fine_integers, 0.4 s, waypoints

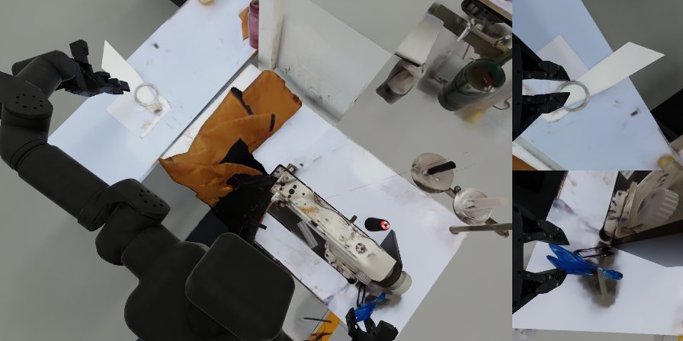R 169 -443 16, 41 12 -90, 29 -96 0, 48. L 227 751 84, 35 7 -93, 77 -58 25, 25. Camera 169 36 1076, 15 12 -98, 65 -76 0
16918,-44348,1639,-29737,-4421,-6648,4787,22737,75066,8406,26554,13826,5286,2513

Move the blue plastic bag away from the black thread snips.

16769,-44374,1583,-29759,-4397,-6518,3048,22750,75050,8405,26562,13823,5256,2576
